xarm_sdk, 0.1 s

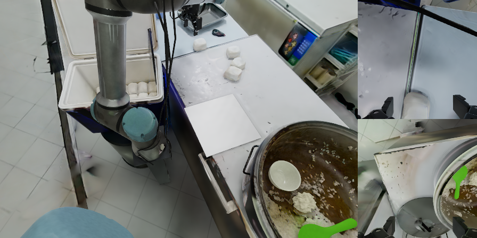R 378 -370 684, 48 -2 -88, 1 100 -2, 88. L 343 856 395, 0 -1 -100, -33 94 -1, 87. Camera 62 2 1009, 12 47 -88, 97 -24 0
right.set_servo_cartesian([377.5, -369.6, 683.8, -178.8, 28.6, -179.7])
right.set_gripper_position(850)
left.set_servo_cartesian([343.4, 856.3, 395.3, -179.6, -0.2, -160.6])
left.set_gripper_position(849)

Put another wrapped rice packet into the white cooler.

left.set_servo_cartesian([409.5, 878.5, 350.8, -179.6, -0.2, -174.5])
